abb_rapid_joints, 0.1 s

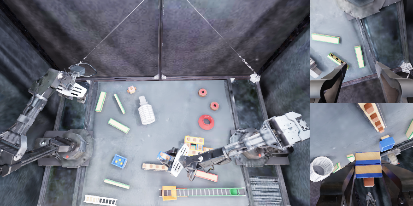R joints 17 4 32 -61 24 -76, -65 -9 109, 16 68 -71, -83 48 27, 31. L joints 69 -29 27 0 91 -2, 189 402 236, 0 0 -100, 34 94 0, 56. Camera -188 18 1056, 40 2 -92, 0 -100 -2
T_ROB_R: MoveAbsJ [17.3,4.2,32.2,-60.5,24.3,-75.7], vmax, fine, tool0;
T_ROB_R: g_MoveTo 30.9;
T_ROB_L: MoveAbsJ [69.1,-28.7,27.1,0.3,91.2,-1.6], vmax, fine, tool0;
T_ROB_L: g_MoveTo 56.2;

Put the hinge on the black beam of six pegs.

T_ROB_R: MoveAbsJ [18.2,7.3,31.5,-65.4,21.2,-81.1], vmax, fine, tool0;
T_ROB_R: g_MoveTo 0.3;
T_ROB_L: g_MoveTo 56.3;
